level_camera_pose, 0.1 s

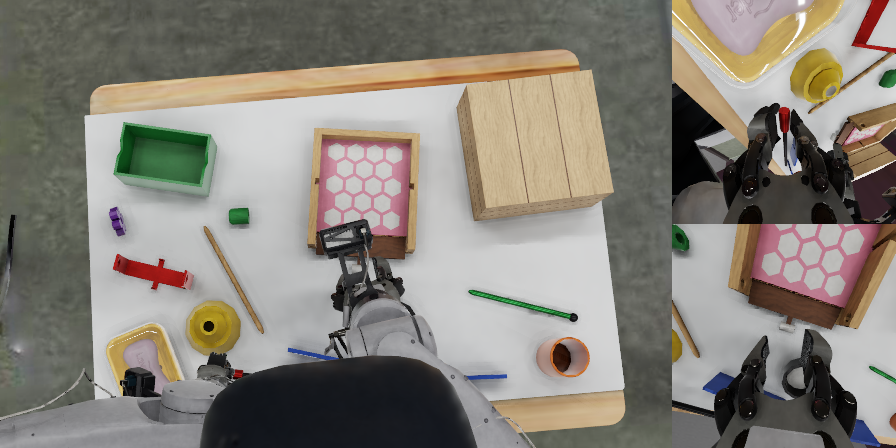R 38 1298 143, -13 87 48, 97 0 26, 45. L -167 1293 0, 1 97 25, 10 -25 96, 13. Camera 1345, 0 99 17, 100 0 0
R509825286487587548597500526045 L458823250501597525510475596013

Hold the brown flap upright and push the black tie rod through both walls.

R510825286487587548597500526045 L454816254501597526509474596001
